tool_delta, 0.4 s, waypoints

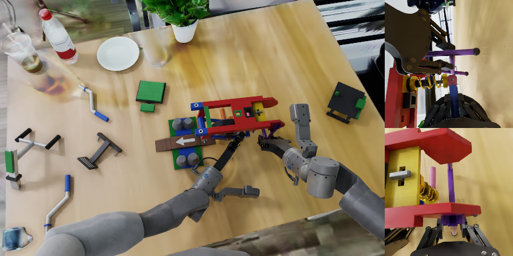R 220 820 355, -25 70 67, 97 22 13, 27. L 149 824 362, 60 2 80, -4 100 0, 12. Camera 878, 0 90 43, 100 0 0

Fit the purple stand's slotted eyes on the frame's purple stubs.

R499499449500500500501 L500500500500500500488
